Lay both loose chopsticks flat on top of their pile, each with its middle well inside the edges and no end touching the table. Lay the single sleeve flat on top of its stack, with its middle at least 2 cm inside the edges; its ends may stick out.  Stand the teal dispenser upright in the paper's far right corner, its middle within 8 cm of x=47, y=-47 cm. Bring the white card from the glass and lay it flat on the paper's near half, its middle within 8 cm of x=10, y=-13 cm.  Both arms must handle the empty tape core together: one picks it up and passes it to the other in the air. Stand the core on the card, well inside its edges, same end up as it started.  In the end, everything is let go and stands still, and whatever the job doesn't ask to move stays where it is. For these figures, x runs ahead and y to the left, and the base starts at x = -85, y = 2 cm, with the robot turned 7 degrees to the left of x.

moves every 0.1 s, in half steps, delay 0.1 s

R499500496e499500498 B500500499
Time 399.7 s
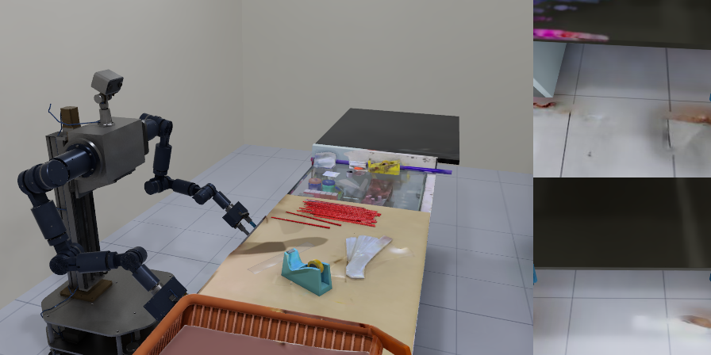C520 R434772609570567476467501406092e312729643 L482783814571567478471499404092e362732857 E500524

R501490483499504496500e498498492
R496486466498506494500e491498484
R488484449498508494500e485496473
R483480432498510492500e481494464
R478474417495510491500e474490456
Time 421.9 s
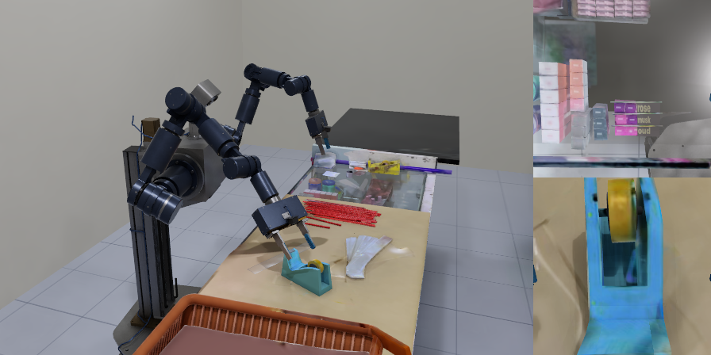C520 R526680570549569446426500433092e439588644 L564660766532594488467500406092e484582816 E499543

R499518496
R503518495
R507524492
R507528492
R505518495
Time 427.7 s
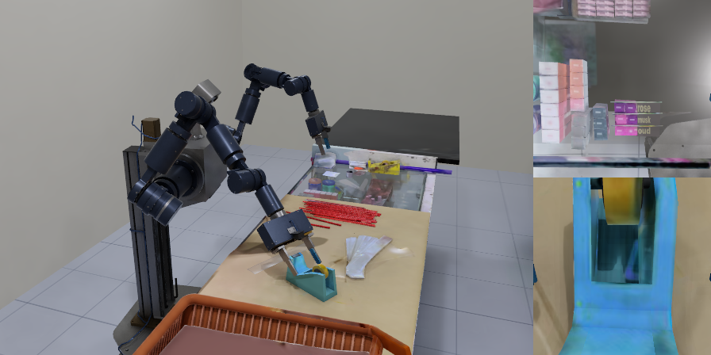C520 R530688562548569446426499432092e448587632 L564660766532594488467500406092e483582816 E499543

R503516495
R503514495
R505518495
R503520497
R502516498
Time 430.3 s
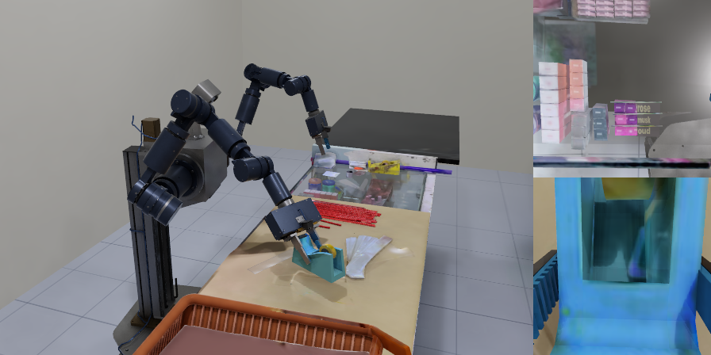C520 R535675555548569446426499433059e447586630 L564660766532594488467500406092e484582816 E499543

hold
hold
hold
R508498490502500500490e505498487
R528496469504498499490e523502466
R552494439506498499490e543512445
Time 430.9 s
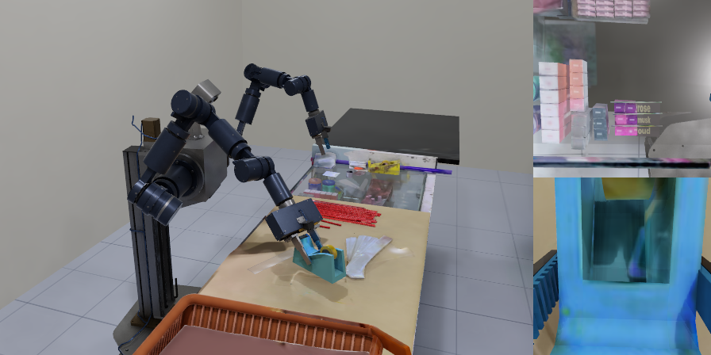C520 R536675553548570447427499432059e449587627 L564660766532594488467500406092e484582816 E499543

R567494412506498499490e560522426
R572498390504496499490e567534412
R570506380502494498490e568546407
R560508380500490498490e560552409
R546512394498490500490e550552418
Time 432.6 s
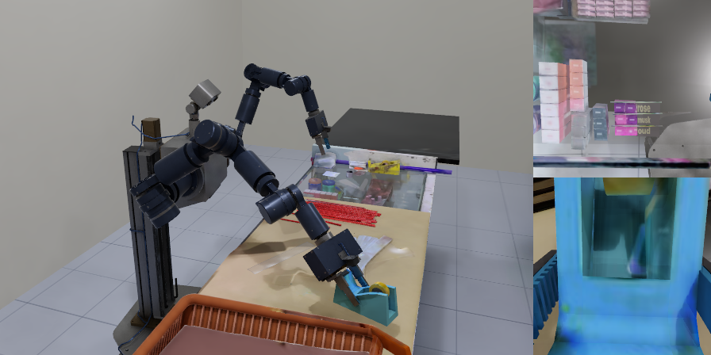C520 R561681513554570453435499424059e471603595 L564660766532594488467500406092e484582816 E499543

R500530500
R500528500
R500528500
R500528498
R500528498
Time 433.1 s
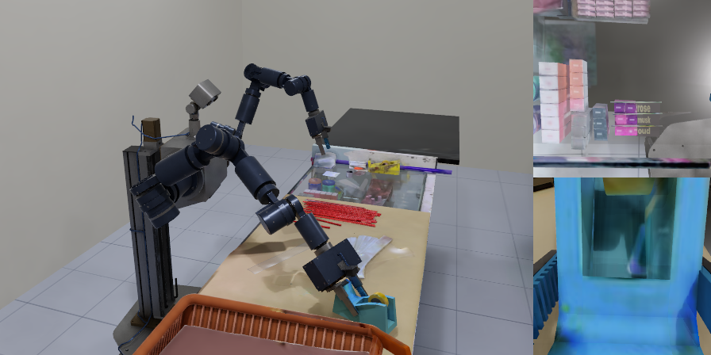C520 R561688513554570453435499424059e472605593 L564660766532594488467500406092e484582816 E499543

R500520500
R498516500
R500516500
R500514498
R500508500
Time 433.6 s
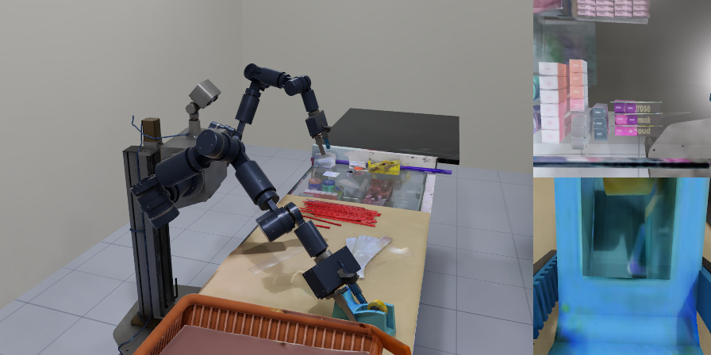C520 R560693513554570453435499424059e472606591 L564660766532594488467500406092e484582816 E499543

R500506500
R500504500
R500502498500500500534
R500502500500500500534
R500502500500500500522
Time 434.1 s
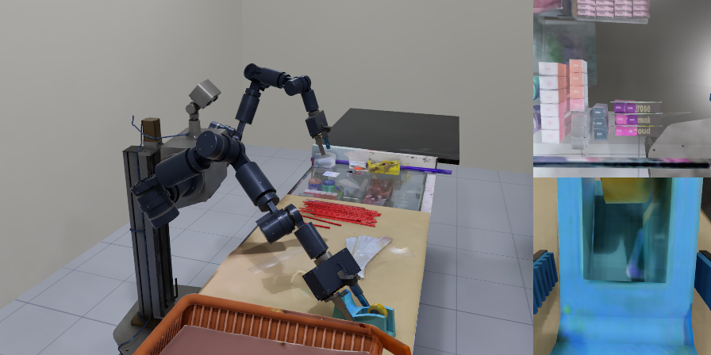C520 R560694512554569453435499424081e472606590 L564660766532594488467500406092e484582816 E499543

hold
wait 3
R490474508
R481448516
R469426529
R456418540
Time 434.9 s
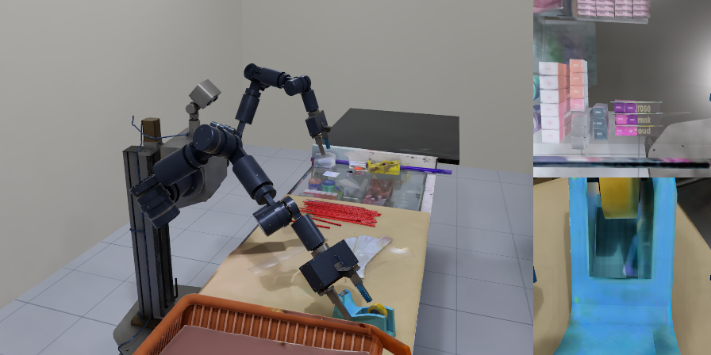C520 R558686515554569453435500424092e469601594 L564660766532594488467500406092e483582816 E499543

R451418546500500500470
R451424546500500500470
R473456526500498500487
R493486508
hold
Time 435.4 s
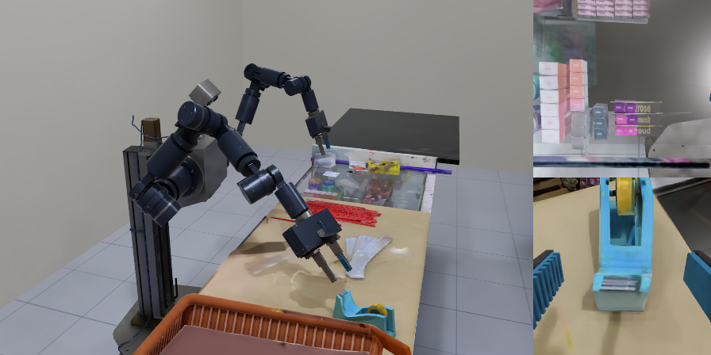C520 R548670524555569453435500424063e459590606 L564660766532594488467500406092e484582816 E499543

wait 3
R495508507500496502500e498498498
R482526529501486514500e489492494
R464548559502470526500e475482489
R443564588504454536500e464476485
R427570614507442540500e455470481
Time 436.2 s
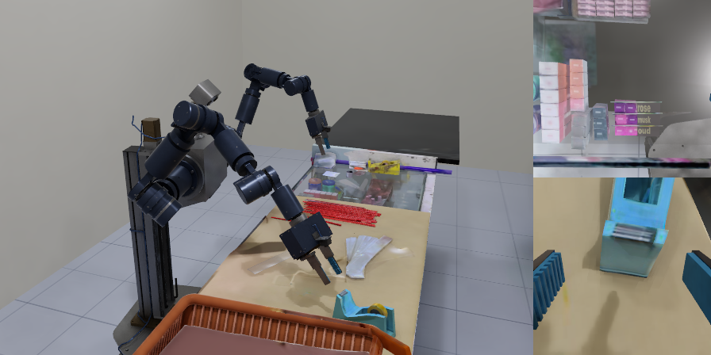C520 R542677533551577462450491414063e455587604 L564660766532594488467500406092e483582816 E499543

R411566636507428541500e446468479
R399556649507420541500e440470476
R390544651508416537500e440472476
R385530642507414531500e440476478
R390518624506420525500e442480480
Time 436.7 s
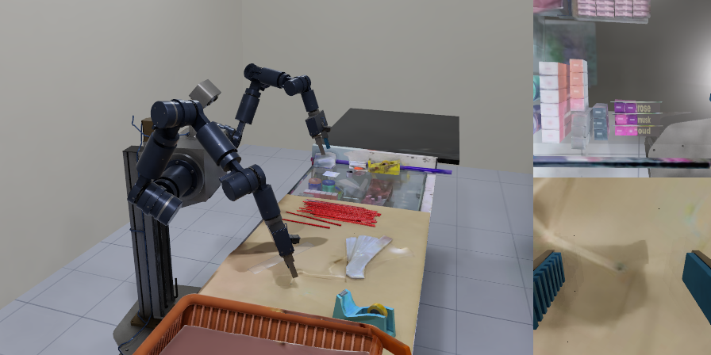C520 R516693570531595498524490403063e441580599 L564660766532594488467500406092e483582816 E499543

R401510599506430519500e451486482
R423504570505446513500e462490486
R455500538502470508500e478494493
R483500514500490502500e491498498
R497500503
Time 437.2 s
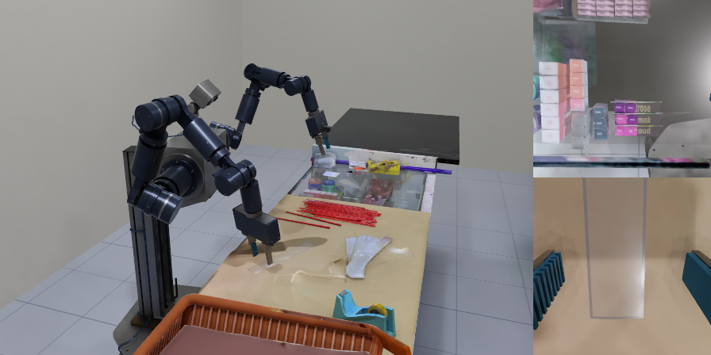C520 R496695590515598513567500426062e431577595 L564660766532594488467500406092e483582816 E499543

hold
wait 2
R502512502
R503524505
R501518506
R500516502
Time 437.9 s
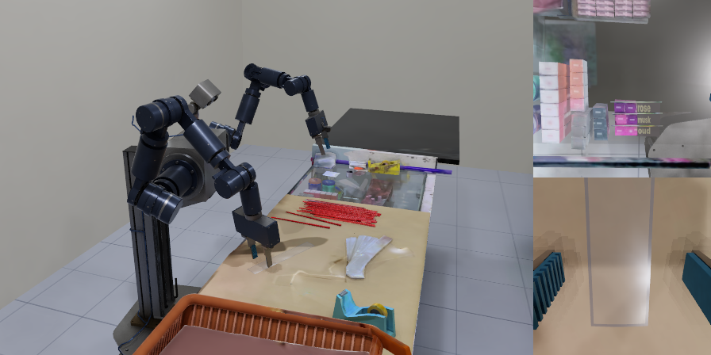C520 R496698590515598513568499426062e432577594 L564660766532594488467500406092e483582816 E499543

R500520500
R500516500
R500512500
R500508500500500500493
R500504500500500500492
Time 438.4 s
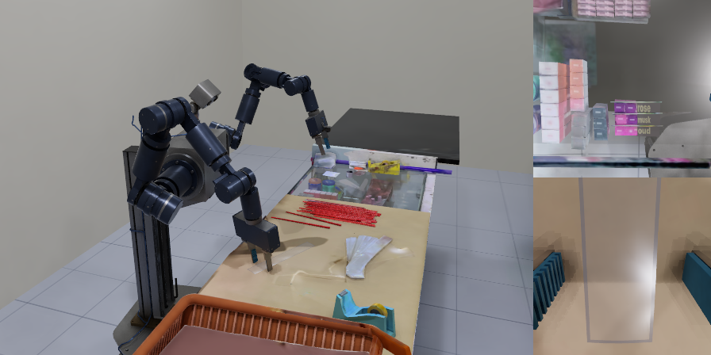C520 R496701590515598513568499426060e434578593 L564660766532594488467500406092e484582816 E499543

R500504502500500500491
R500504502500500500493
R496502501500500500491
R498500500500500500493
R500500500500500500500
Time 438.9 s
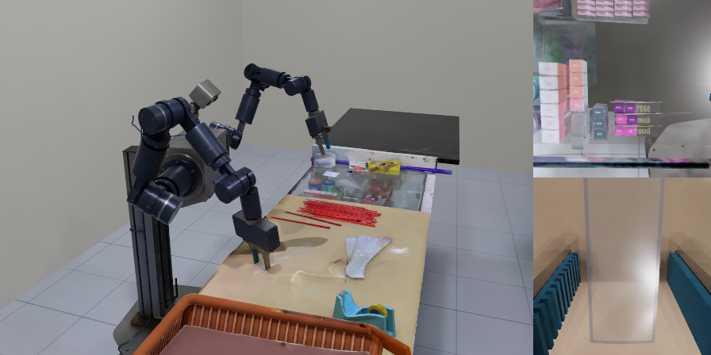C520 R496701590515598513568499427045e434578593 L564660766532594488467500406092e484582816 E499543

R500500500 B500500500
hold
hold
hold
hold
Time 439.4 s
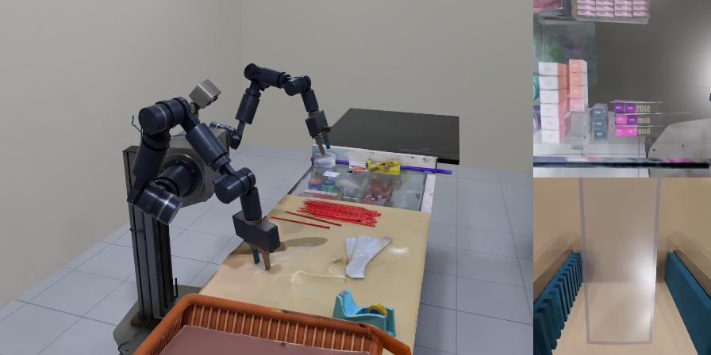C520 R496701590515598513568499427044e434578593 L564660766532594488467500406092e484582816 E499543

R498502502502500500506
R497502503502500502506
hold
hold
R500502502
hold
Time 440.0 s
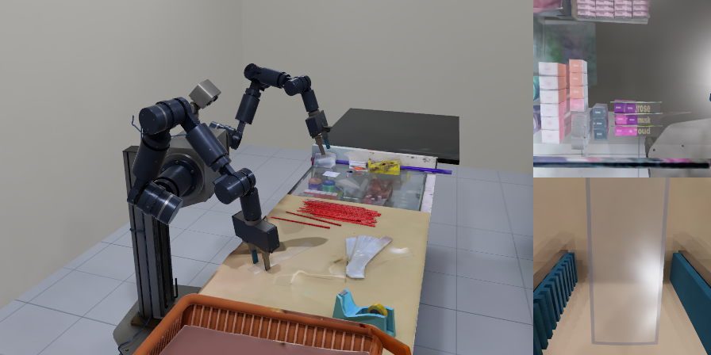C520 R495702591514598513568500427049e435578593 L564660766532594488467500406092e484582816 E499543

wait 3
R500498500
R500496500
hold
hold
R500500498500500500470
R500502500500500500470
R500488500500500500483
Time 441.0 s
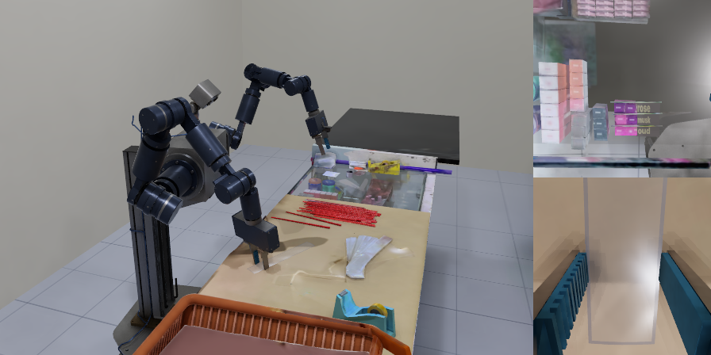C520 R495701591514598514568500427038e434578593 L564660766532594488467500406092e484582816 E499543

R500472500500500500483
R523446513500500498483
R545426527
R552420532
R550420532
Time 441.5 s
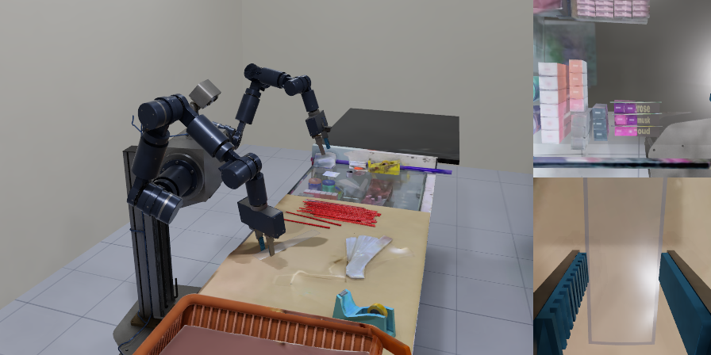C520 R501689594515598514568500426037e432576599 L564660766532594488467500406092e484582816 E499543

R529454518
R507490505
hold
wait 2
R506502499e506502499
R522502499498496500490e520506498
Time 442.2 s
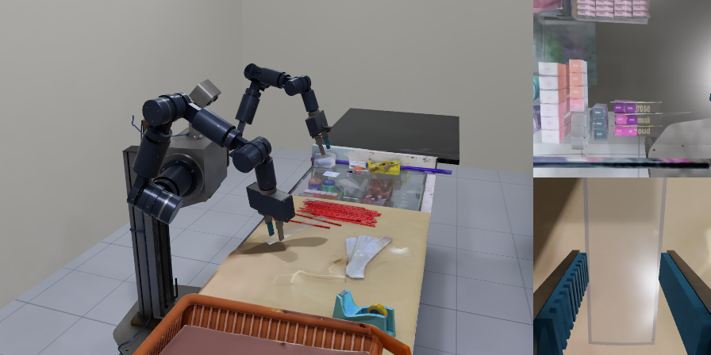C520 R507680598516598514568500427037e434577603 L564660766532594488467500406092e484582816 E499543

R544502503496492501490e538512496
R565504506494488499490e554520492
R580508509493486497490e565528490
R591512515495486497490e575536488
R601516521495486497490e583546486
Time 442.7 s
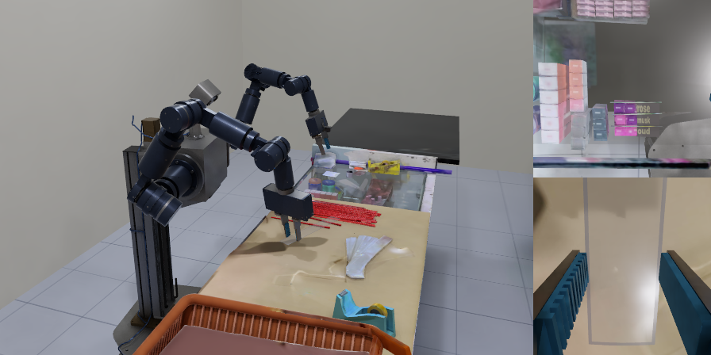C520 R523681599516598511574495433037e446582601 L564660766532594488467500406092e484582816 E499543

R606520524497488497490e585554487
R604524526499488496490e583562488
R598528528503492495490e577566487
R590530525505496495490e569568489
R580528519503498495490e559566489
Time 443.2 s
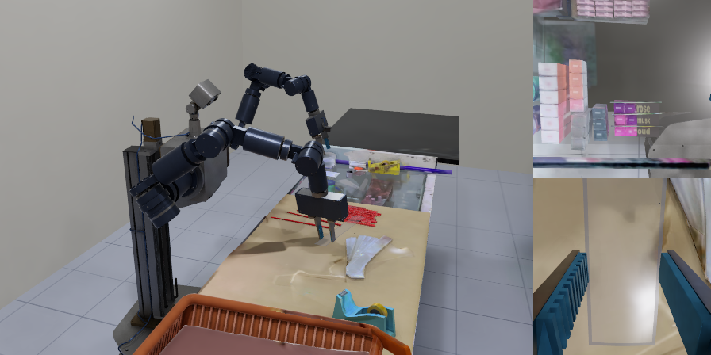C520 R551686605519597512580491441037e467596598 L564660766532594488467500406092e484582816 E499543

R569528514503500495490e549562491
R553526507505500495490e538552494
R536520504e526538496
R521512502502502500490e516524497
R508506500e506510499
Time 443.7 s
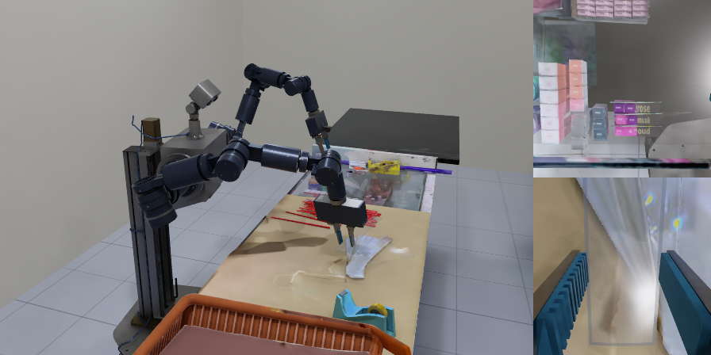C520 R565691608523596515580490441037e478609596 L564660766532594488467500406092e484582816 E499543

hold
hold
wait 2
R500512500
R500524500
R498520500
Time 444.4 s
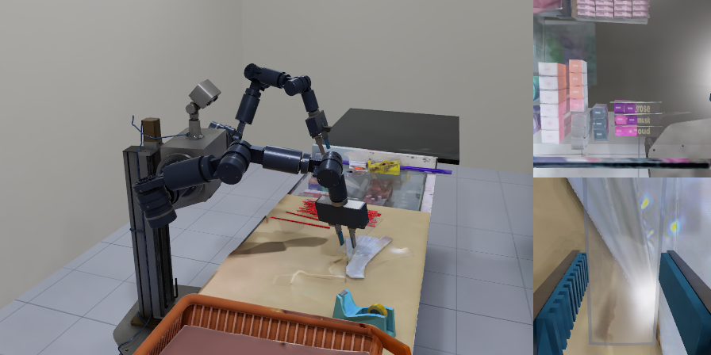C520 R566693608523596515579490440037e479611596 L564660766532594488467500406092e484582816 E499543

R500516500
R500518500
R500516500
R500510500
R500504500500500500517
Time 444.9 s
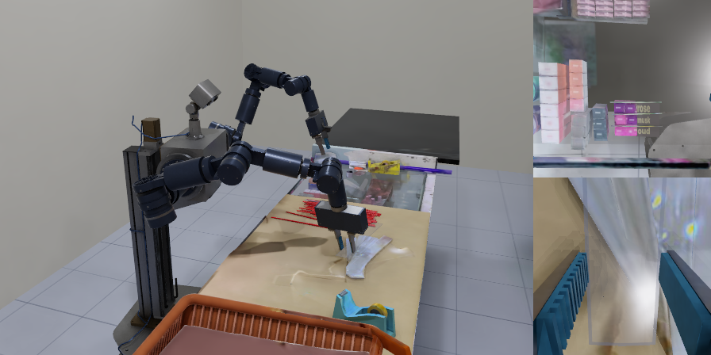C520 R566697609523596515580490440037e479612596 L564660766532594488467500406092e484582816 E499543

R500502500500500500517
R500500500500500500508
hold
hold
hold
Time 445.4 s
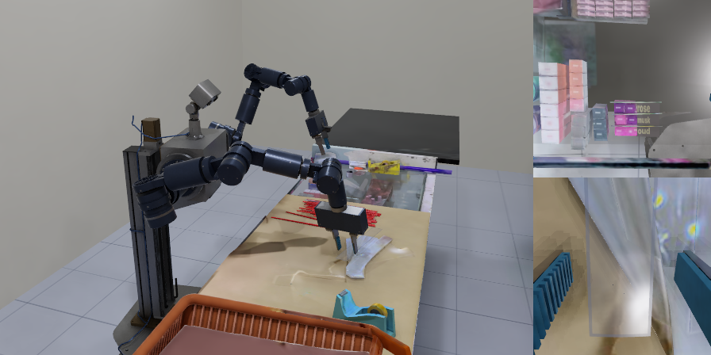C520 R566698609523596515580490440054e479611596 L564660766532594488467500406092e484582816 E499543

R500488500
R500474500
R487460507
R472454512
R466452514
R468450513
